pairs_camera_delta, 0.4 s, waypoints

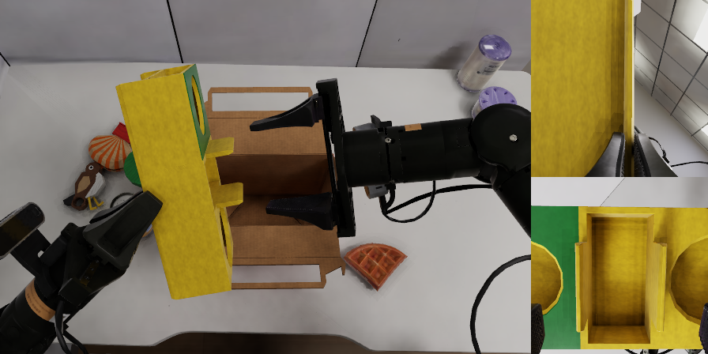R 6 -11 497, -96 9 26, 17 93 32, 84. L -116 25 459, 71 -68 -19, 5 31 -95, 5. Camera 863, 1 -40 -91

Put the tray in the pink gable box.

R: position x=-35 y=+1 z=+13 rotation rx=-0.5 ry=-0.7 rz=-0.3 grip=+1 | L: position x=+0 y=+0 z=+0 grip=-5
